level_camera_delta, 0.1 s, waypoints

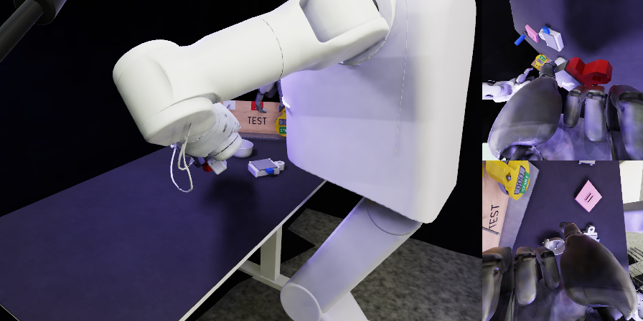R 111 345 1248, 24 96 17, 92 -17 -35, 43, tips -48 -71 200, -44 -121 199, -21 -78 100, -1 -80 94, 19 -82 88. L -64 383 940, 37 71 60, -87 5 48, 73, tips -41 63 203, -42 151 202, -12 79 104, 7 80 96, 27 83 87. Camera 498, 0 40 92, 100 0 0

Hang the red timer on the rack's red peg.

R445488448448531512508t499502500i499497501m500500500l500500500 L507439568538472464484t500500500l500500500
